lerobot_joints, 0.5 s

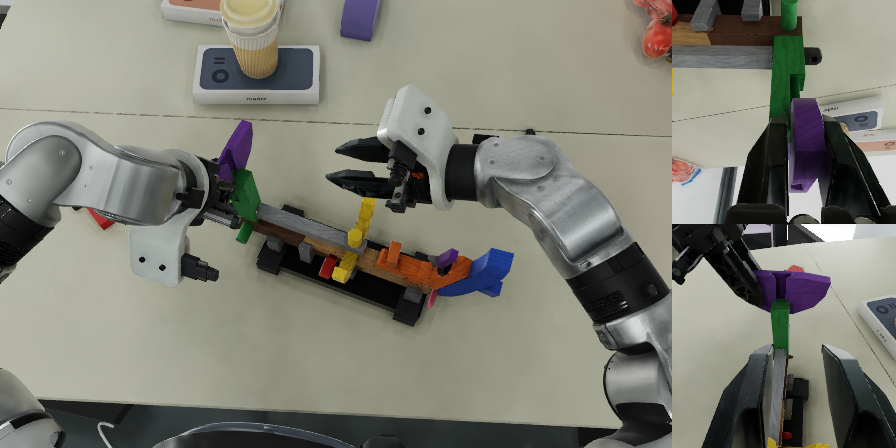R joints -72 -51 48 8 62 28 45, 334 16 216, 13 93 -33, 99 -14 0, 24. L joints -79 71 -51 -3 33 -63 -64, 313 143 160, 44 -12 -89, 23 97 -2, 12. Camera 62 -18 683, 41 6 -91, 14 -99 0
{"right_j1.pos": -71.6, "right_j2.pos": -51.3, "right_j3.pos": 47.5, "right_j4.pos": 8.5, "right_j5.pos": 62.4, "right_j6.pos": 27.8, "right_j7.pos": 44.8, "right_grip.pos": 30, "left_j1.pos": -79.1, "left_j2.pos": 70.6, "left_j3.pos": -51.2, "left_j4.pos": -3.0, "left_j5.pos": 32.8, "left_j6.pos": -63.1, "left_j7.pos": -63.6, "left_grip.pos": 14}

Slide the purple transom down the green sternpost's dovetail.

{"right_j1.pos": -71.6, "right_j2.pos": -51.3, "right_j3.pos": 47.5, "right_j4.pos": 8.5, "right_j5.pos": 62.4, "right_j6.pos": 27.8, "right_j7.pos": 44.8, "right_grip.pos": 30, "left_j1.pos": -74.3, "left_j2.pos": 69.8, "left_j3.pos": -50.0, "left_j4.pos": -5.2, "left_j5.pos": 38.9, "left_j6.pos": -60.6, "left_j7.pos": -60.1, "left_grip.pos": 0}
